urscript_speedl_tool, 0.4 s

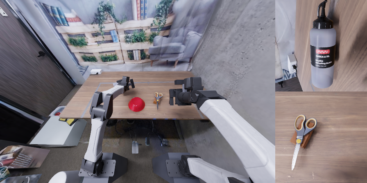R 257 454 308, 0 77 64, 100 0 0, 74. L -214 554 604, -34 52 78, 22 85 -48, 73. Camera 642, -1 73 68, 100 2 0

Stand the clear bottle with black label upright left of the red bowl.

speedl(in_tool([0.000, 0.000, 0.000, 0.00, 0.00, 0.00]), a=5) # right
rq_move(0) # right
speedl(in_tool([0.000, -0.004, 0.096, 0.00, 0.01, 0.00]), a=5) # left
rq_move(0) # left
